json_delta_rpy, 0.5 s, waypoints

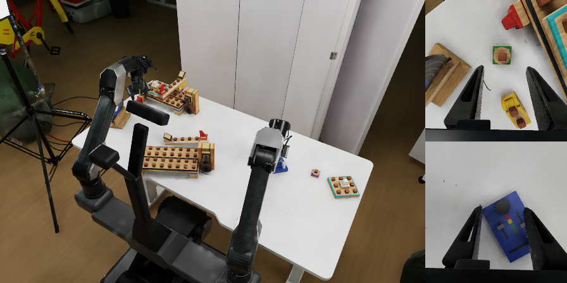R 499 -228 59, 62 15 -77, 22 -97 -1, 49. L 469 477 79, 18 29 -94, 85 -52 1, 54. Camera -457 -517 1042, 61 38 -69, 53 -85 0

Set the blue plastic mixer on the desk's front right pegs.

{"right": {"position": {"x": 10.2, "y": 2.6, "z": -26.1}, "rotation": {"roll": -0.1, "pitch": -0.3, "yaw": 0.2}, "grip": 0.51}, "left": {"position": {"x": -0.2, "y": 0.6, "z": 0.0}}}
